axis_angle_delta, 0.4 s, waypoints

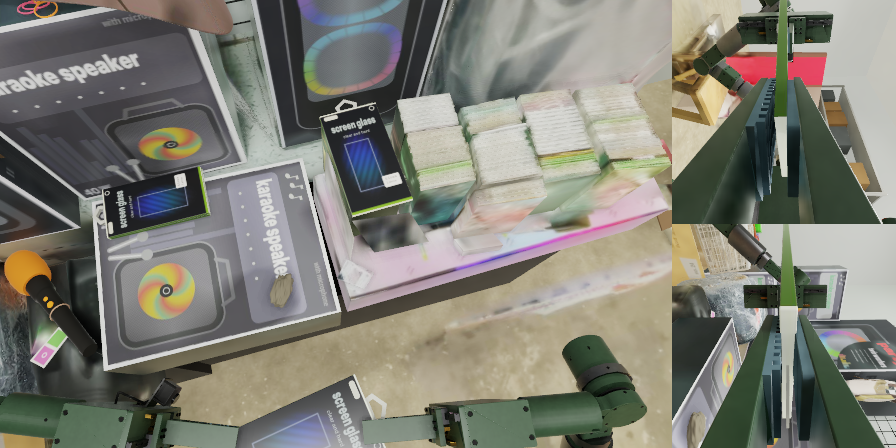R 477 -148 147, 18 98 0, 1 0 100, 6. L 513 14 148, -36 -93 -1, 0 -1 100, 6. Base. Camera 526 -116 713, 33 -9 -94, -26 -97 0

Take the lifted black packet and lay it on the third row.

right position: 0.0 0.0 0.0; rotation: -0.03 0.81 -0.59 0.3; gripper: 0.0
left position: 0.0 0.0 0.1; rotation: 0.08 -0.09 0.99 0.7; gripper: 3.6
base: 0.0 0.0 0.0
